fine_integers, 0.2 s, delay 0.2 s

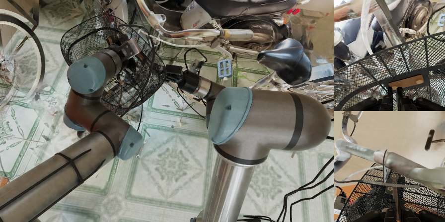R 570 -22 641, 18 88 44, 31 37 -88, 8. L 605 58 687, 76 -23 -61, -64 -47 -61, 9. Camera 57 -24 1304, 45 -4 -89, -6 -100 2
56973,-2223,64101,-11275,-211,-3871,775,60456,5849,68676,-21754,14481,-12322,948

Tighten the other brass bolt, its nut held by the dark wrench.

57330,-1703,63334,-10335,-860,-4333,22,60451,5856,68675,-21739,14465,-12343,0
